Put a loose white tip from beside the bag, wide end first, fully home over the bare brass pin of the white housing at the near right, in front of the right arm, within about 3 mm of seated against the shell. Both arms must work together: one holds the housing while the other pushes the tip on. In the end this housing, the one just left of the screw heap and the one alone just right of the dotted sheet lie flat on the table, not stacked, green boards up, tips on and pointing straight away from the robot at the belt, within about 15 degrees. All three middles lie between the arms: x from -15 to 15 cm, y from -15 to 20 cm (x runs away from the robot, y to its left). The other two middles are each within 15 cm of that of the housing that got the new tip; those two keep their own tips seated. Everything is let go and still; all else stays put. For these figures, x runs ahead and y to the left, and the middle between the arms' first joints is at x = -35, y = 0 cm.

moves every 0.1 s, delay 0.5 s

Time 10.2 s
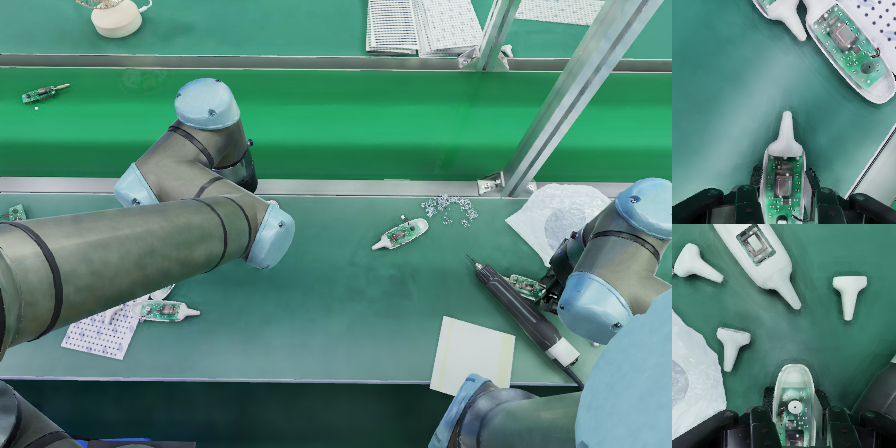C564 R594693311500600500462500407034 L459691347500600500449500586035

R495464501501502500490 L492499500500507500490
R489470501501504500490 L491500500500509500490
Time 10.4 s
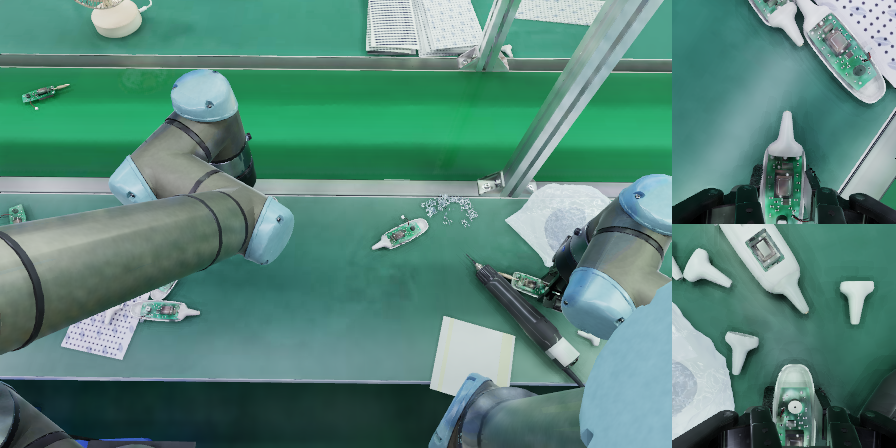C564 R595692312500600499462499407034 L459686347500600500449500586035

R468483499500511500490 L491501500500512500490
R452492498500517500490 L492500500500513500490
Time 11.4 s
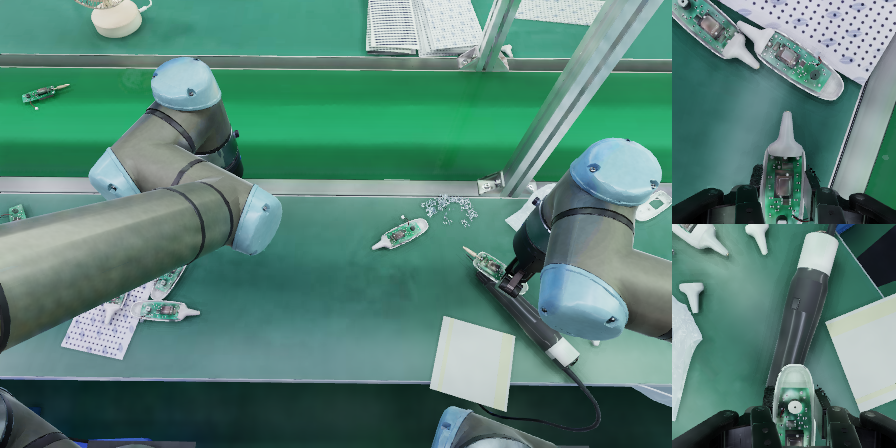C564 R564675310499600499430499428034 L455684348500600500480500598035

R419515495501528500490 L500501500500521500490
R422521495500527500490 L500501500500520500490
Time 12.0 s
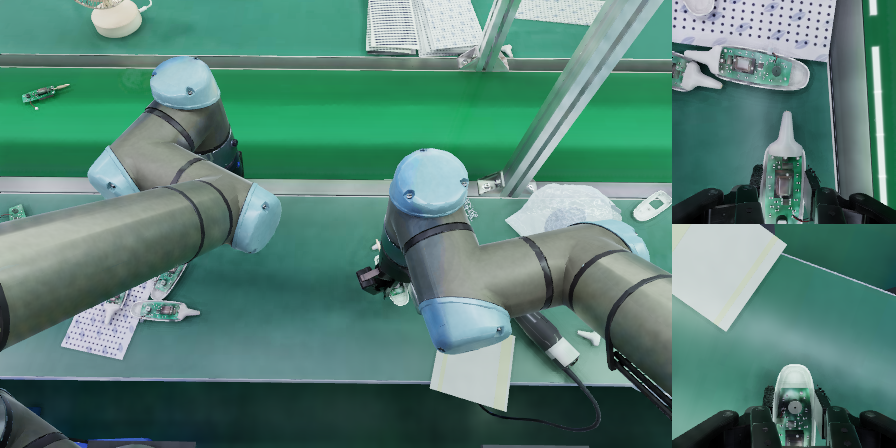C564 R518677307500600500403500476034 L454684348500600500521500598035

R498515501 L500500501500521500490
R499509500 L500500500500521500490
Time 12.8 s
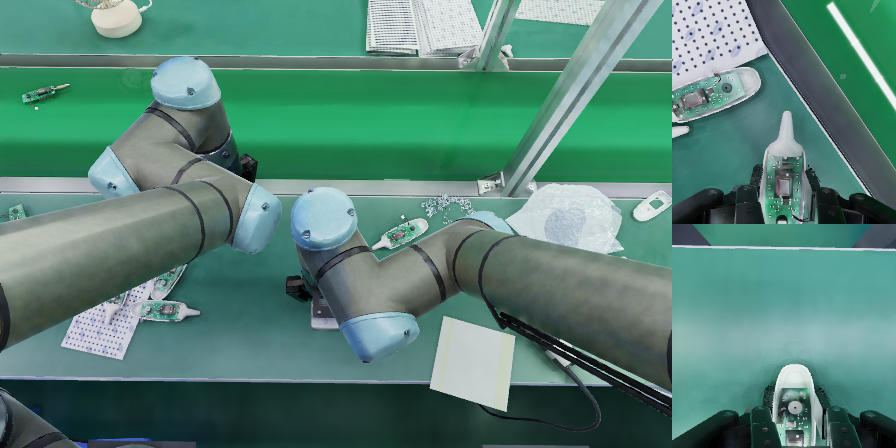C564 R499692306500600500400500500034 L454684348500600500568500574035

R505465501501498500500 L500501498500520500490
R511461500501496500500 L501501497500520500490
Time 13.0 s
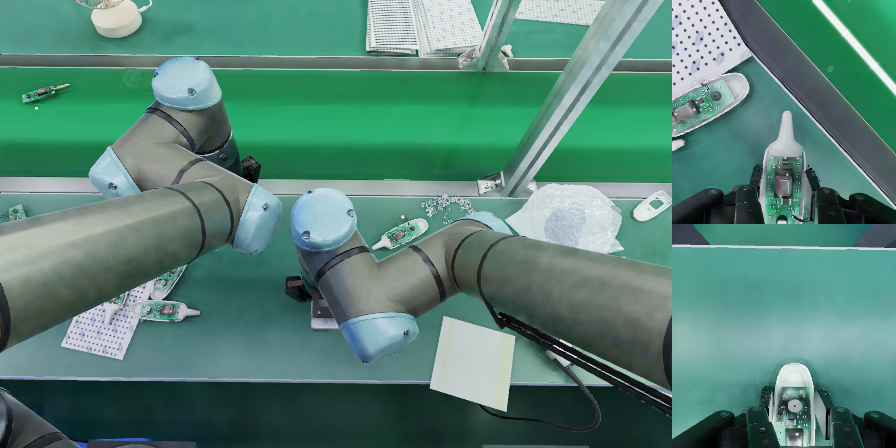C564 R499693306500600500400500500050 L455684348500600500577500564035

R531463498501490500500 L506501487500520500490
R547469496500485501500 L510500478500519500490
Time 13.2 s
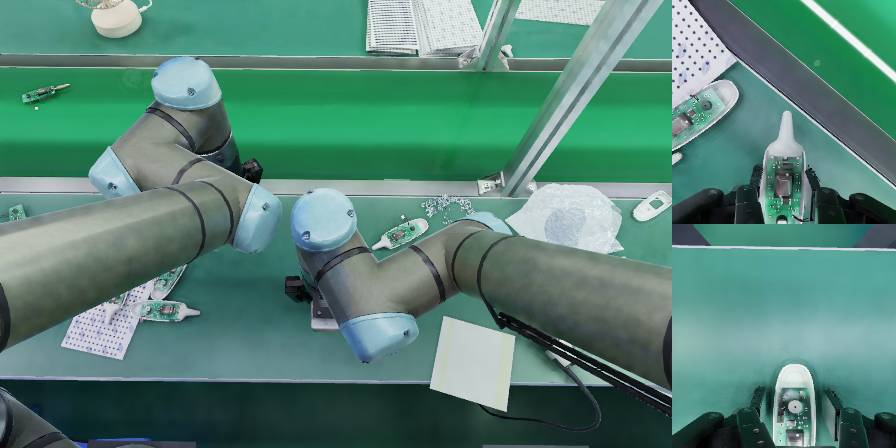C564 R499691306500600499400500500050 L455684348500600500587500550035

R569483493500478500476 L515500467500517501490
R578492492500474500476 L517500463500516500490
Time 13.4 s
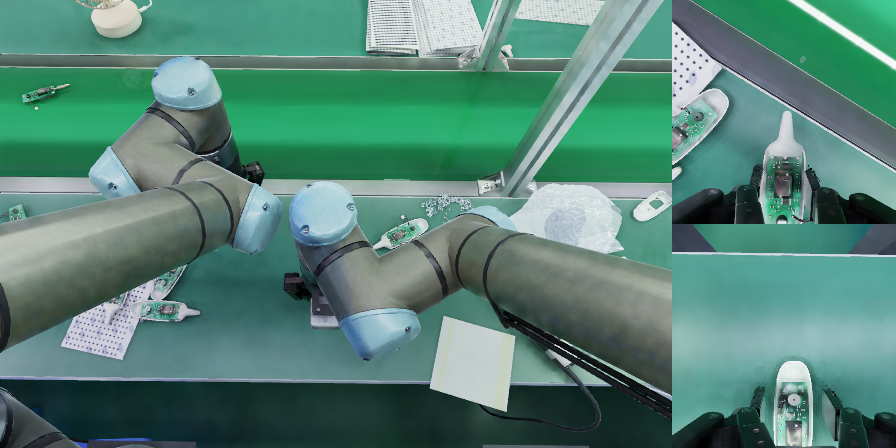C564 R499687306500600499400500500050 L454684348500600500591500541035

R586499491500472500476 L519500460500513500490
R586499491500472500491 L519500459500511500490
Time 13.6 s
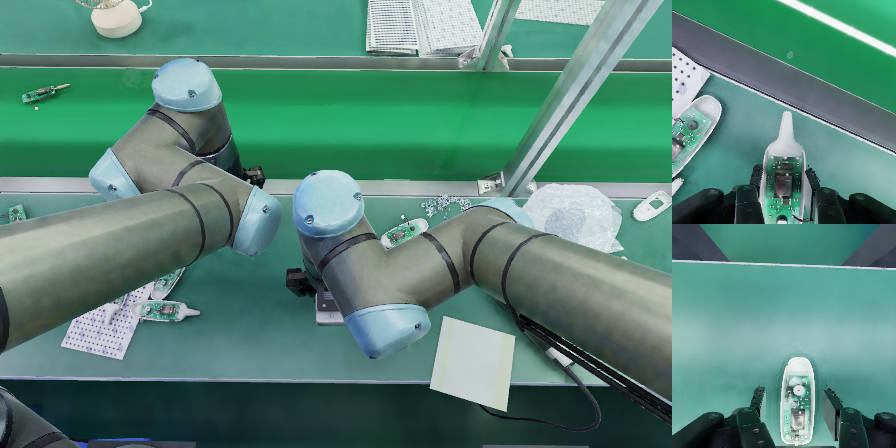C564 R503679305500600500400500495050 L455684346500600500596500529035

R586499491500472500500 L519503459500508500490
R586500490501471500500 L518506460500507500490
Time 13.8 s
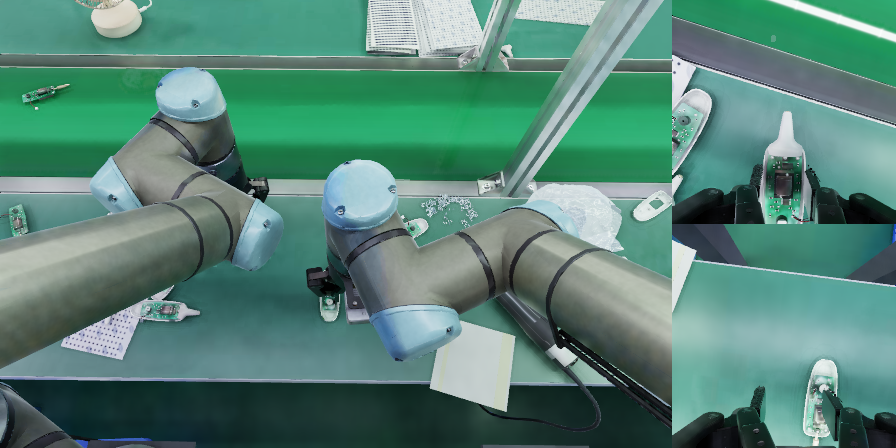C564 R518675304500600500403500478042 L458684339500600500599500516035

R587500490500472500500 L516512465500504500490
R586500490500472500500 L515516469
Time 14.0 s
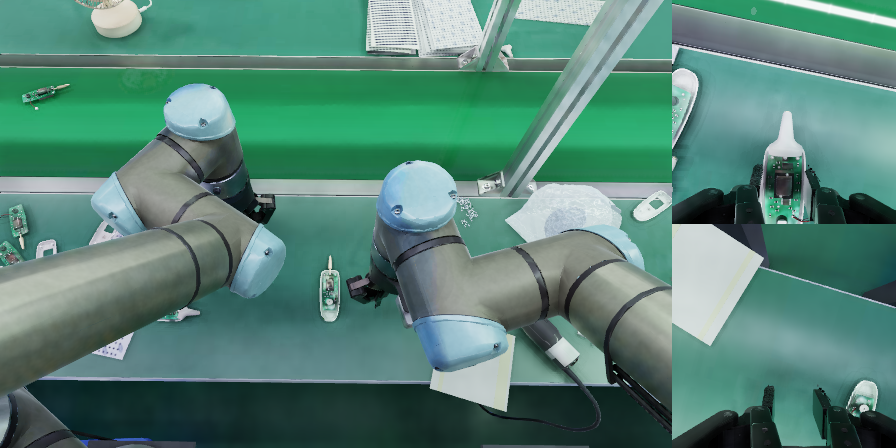C564 R530675302500600500407500464026 L461684333500600500600500509035

R585501491500472500500 L509518481
R584503490500472500500 L504517490
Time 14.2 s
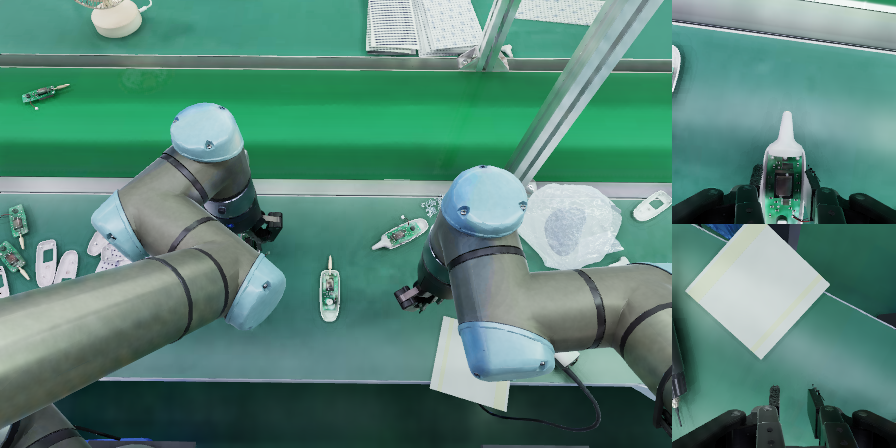C564 R550675300500600500417500444026 L465684324500600500600500503035

R573509491500476500500 L500512498
R563513493500480500500 L500508499
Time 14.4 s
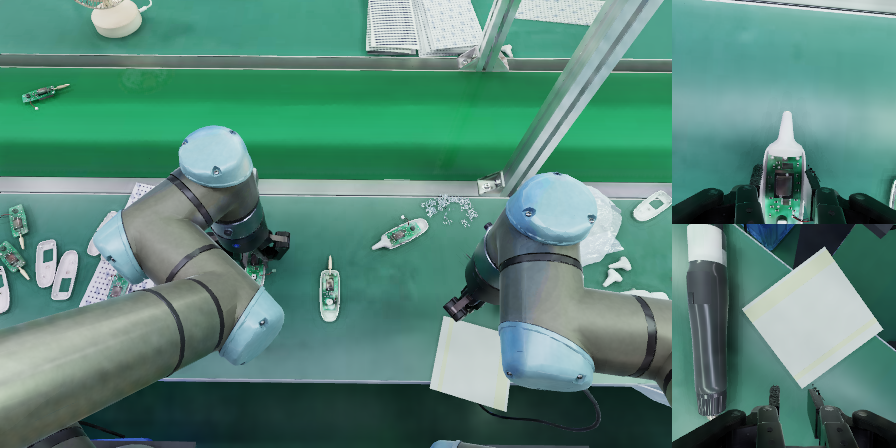C564 R562675299500600500425500433026 L468686319500600500600500500035

R540516495500487500500 L500503500500501500515
R524515497500492500500 L500503499500501500515
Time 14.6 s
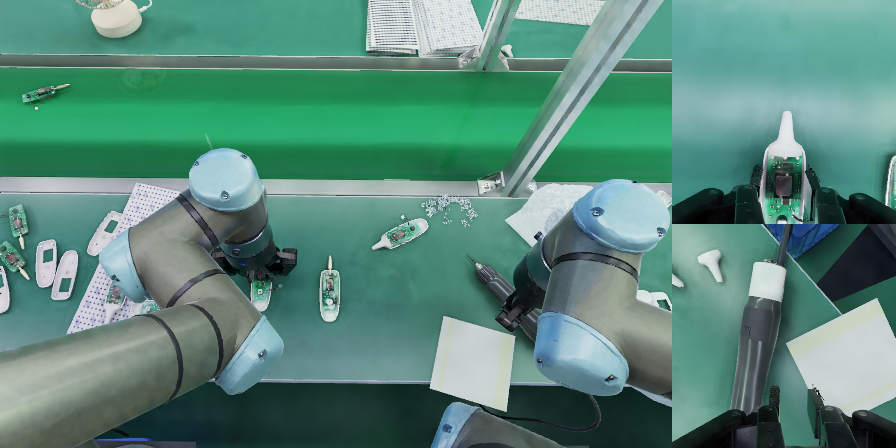C564 R578675297500600500439500421026 L470689314500600500600500500035

R508510499500497500500 L500502499500501500515
R504505499 L500501500500500500509
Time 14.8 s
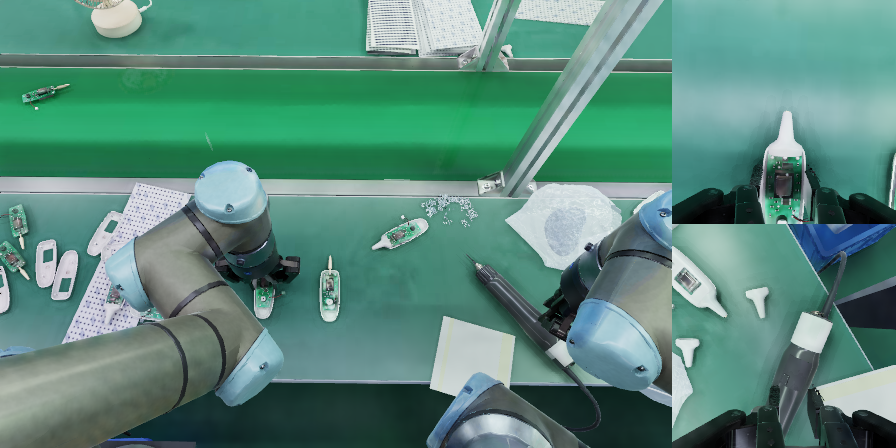C564 R592676296500600500453500412026 L470692314500600500600500500035

hold
hold
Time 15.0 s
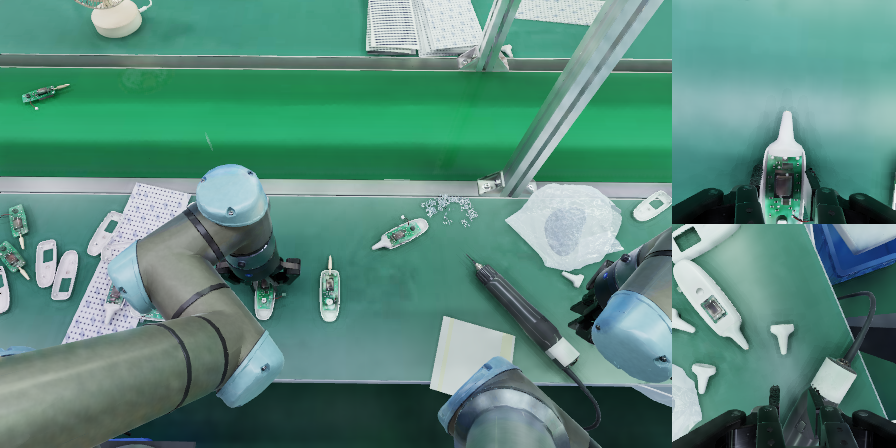C564 R602679295500600500462500408026 L470692314500600500600500500035

hold
hold
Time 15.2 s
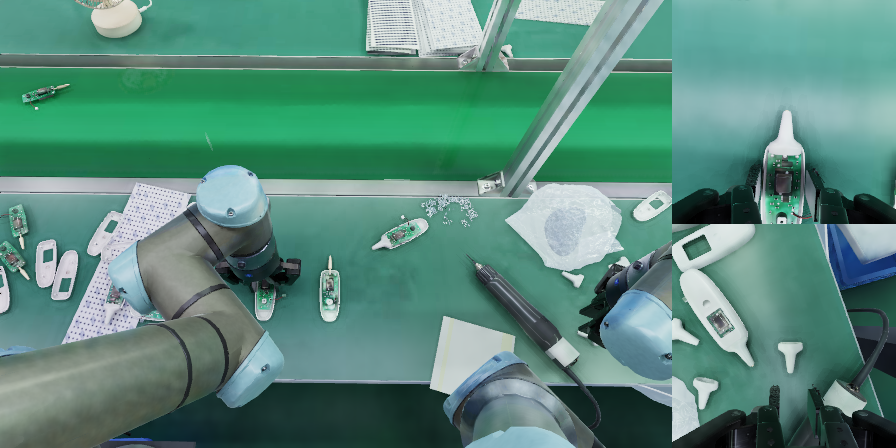C564 R604681294500600500464500407026 L470692314500600500600500499050

L500496500
L500492500
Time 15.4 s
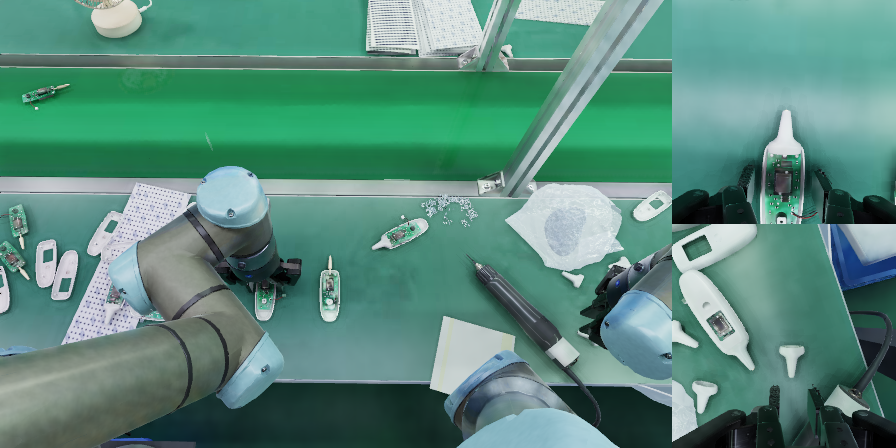C564 R604681294500600500464500407026 L470692314500600500600500499049

L503481501500502500500
L507473503500503500500
L529470512500515500500
L549473520500526500500
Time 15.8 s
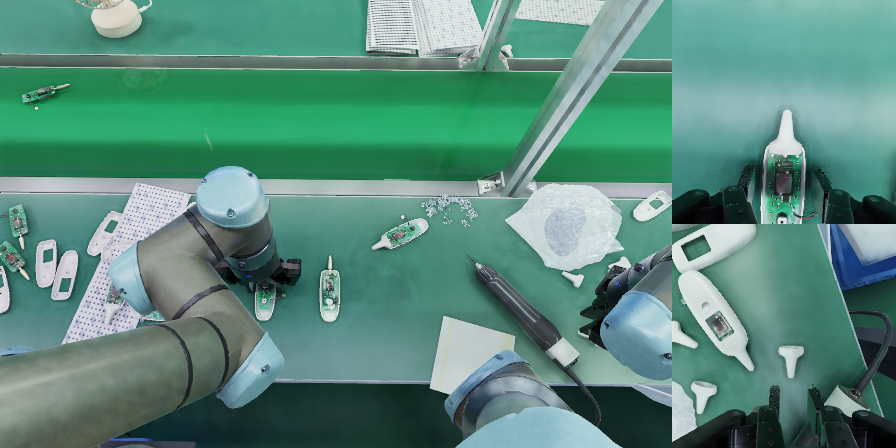C564 R604681294500600500464500407026 L470692314500600500600500499049

L569483528500537500500
L574492530500540500500
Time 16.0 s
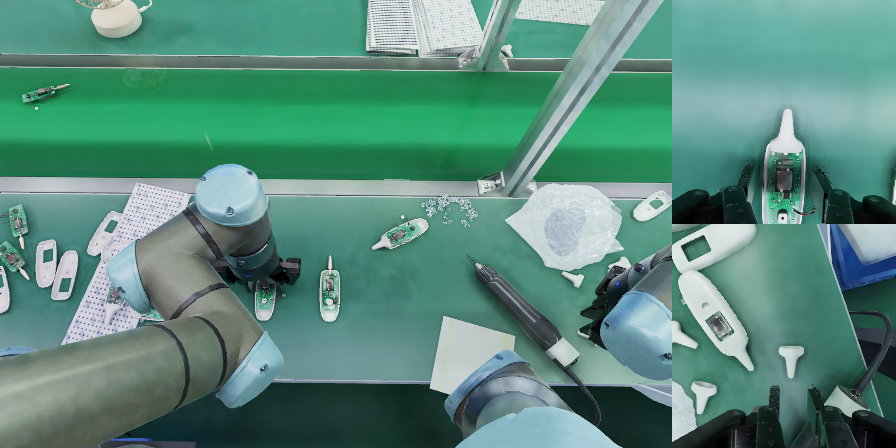C564 R604681294500600500464500407026 L470689314500600500600500498049

L578499531500542500500
L578500531500542500500
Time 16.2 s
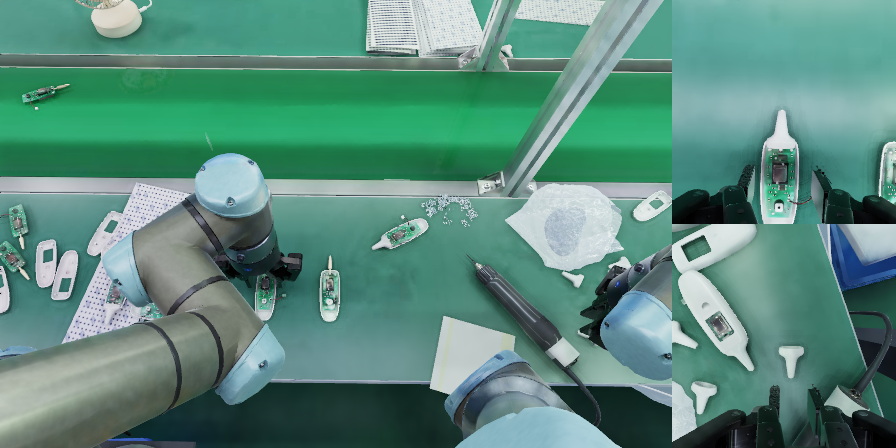C564 R604681294500600500464500407026 L473684315500600500600500494049

L575501530500540500500
L572501529500538500500
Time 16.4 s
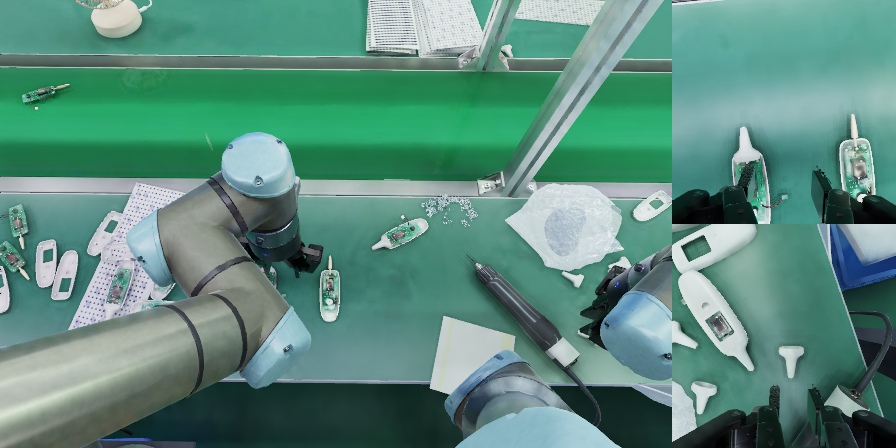C564 R604681294500600500464500407026 L485680320500600500596500471049

L550501520500527500500
L530501512500516500500
